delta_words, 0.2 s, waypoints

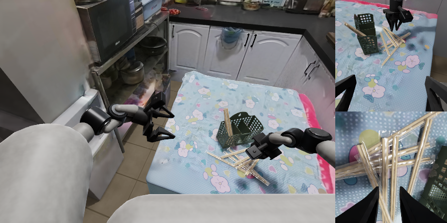R 375 641 367, -21 98 6, -46 -15 87, 26. L 14 447 369, 89 45 1, 1 1 -100, 89. Base. Camera 730, 0 71 70, 100 0 0

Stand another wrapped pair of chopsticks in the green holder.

R right 10 down 12 near 10 tipnear 1 ccw 7 tipright 6 open 1 B500500500
